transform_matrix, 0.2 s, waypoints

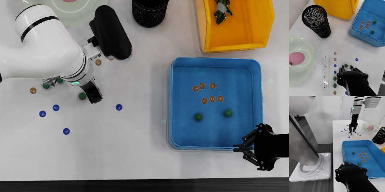R 218 -216 51, 2 67 -74, 100 -3 1, 3. L 350 83 38, 4 -10 -99, -91 -42 0, 27. Camera 149 2 850, 22 -3 -98, -1 -100 3
right matrix: 0.015 1.000 0.024 0.218 0.742 -0.027 0.670 -0.216 0.670 0.008 -0.742 0.051; gripper: 0.003
left matrix: 0.419 -0.907 0.040 0.350 -0.902 -0.420 -0.097 0.083 0.105 0.005 -0.995 0.038; gripper: 0.027

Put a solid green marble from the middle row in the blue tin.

right matrix: 0.016 1.000 0.024 0.218 0.742 -0.028 0.670 -0.216 0.670 0.008 -0.742 0.052; gripper: 0.000
left matrix: 0.415 -0.909 0.037 0.349 -0.904 -0.417 -0.098 0.082 0.105 0.007 -0.994 0.038
